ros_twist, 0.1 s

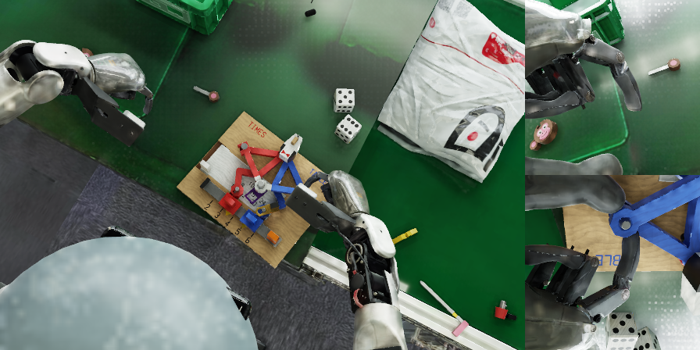R 426 -43 48, -15 67 -73, 95 29 8, 19, tips 91 102 104, 39 135 132, 15 103 70, -4 109 76, -20 104 68. L 376 313 165, -26 -16 -95, -89 43 17, 38, tips 96 -103 97, 41 -149 134, 15 -102 70, -3 -112 70, -17 -107 70. Camera 141 -94 1157, 24 13 -96, 47 -88 0

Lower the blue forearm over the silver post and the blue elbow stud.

right_twist: {linear: {x: 0.000, y: 0.001, z: -0.009}, angular: {x: 0.00, y: 0.00, z: 0.00}}
right_gripper: {position: 0.000}
right_thumb: {thumb_x: 0.000, thumb_y: 0.000, thumb_z: 0.000}
right_index: {index_x: 0.000, index_y: 0.000, index_z: 0.000}
right_middle: {middle_x: 0.000, middle_y: 0.000, middle_z: 0.000}
right_ring: {ring_x: 0.000, ring_y: 0.000, ring_z: 0.000}
right_little: {little_x: 0.000, little_y: 0.000, little_z: 0.000}
left_twist: {linear: {x: 0.000, y: 0.000, z: 0.000}, angular: {x: 0.00, y: 0.00, z: 0.00}}
left_gripper: {position: 0.043}
left_thumb: {thumb_x: 0.000, thumb_y: 0.000, thumb_z: 0.000}
left_index: {index_x: 0.000, index_y: 0.000, index_z: 0.000}
left_middle: {middle_x: 0.000, middle_y: 0.000, middle_z: 0.000}
left_ring: {ring_x: 0.000, ring_y: 0.000, ring_z: 0.000}
left_little: {little_x: 0.000, little_y: 0.000, little_z: 0.000}
